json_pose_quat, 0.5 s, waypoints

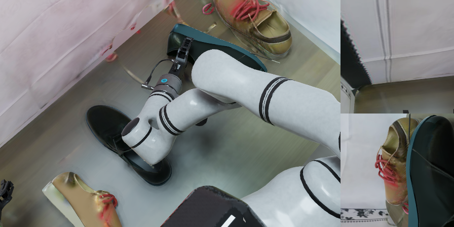R 380 -329 106, 34 -78 -53, -22 48 -85, 63. L 435 217 183, 58 -10 -81, -15 -99 1, 66. Camera 110 19 1024, 20 -21 -96, -73 -68 0
{"right": {"position": [0.380, -0.329, 0.106], "rotation": [0.097, -0.182, 0.855, -0.476], "gripper": 0.063}, "left": {"position": [0.435, 0.217, 0.183], "rotation": [0.028, 0.948, -0.072, 0.309], "gripper": 0.066}}

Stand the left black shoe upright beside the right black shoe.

{"right": {"position": [0.397, -0.372, 0.077], "rotation": [0.099, -0.184, 0.857, -0.472], "gripper": 0.064}}
